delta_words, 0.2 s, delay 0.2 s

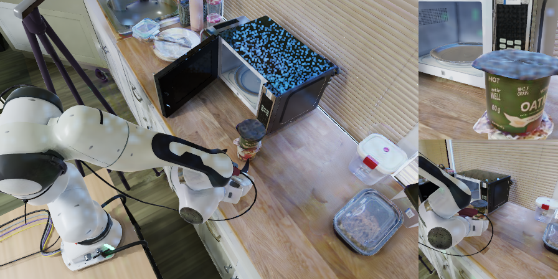R 96 867 530, 43 41 80, 88 0 -47, 84. Camera 983, 0 82 57, 100 0 0

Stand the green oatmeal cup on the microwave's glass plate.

R right 6 down 3 cw 1 open 1
